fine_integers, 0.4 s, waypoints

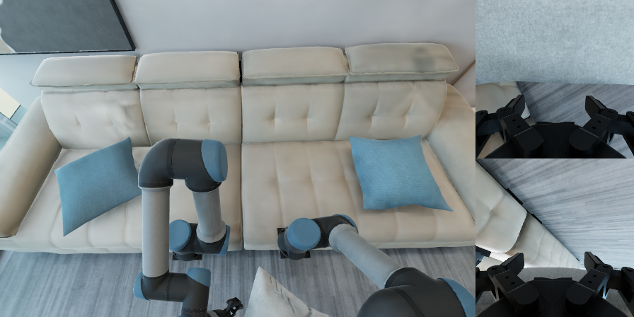R -463 -312 458, 50 63 -60, -86 46 -23, 85. L -278 24 543, 2 -46 -89, -84 48 -26, 85. Camera -186 -12 1516, 53 2 -85, -1 -100 -3
-46326,-31183,45811,-12515,18522,3396,8456,-27820,2416,54315,13777,-25164,6222,8497

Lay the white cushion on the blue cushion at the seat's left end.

-47914,-27314,57994,-8996,20510,3784,8464,-20132,-1248,66880,10488,-26035,3394,8494
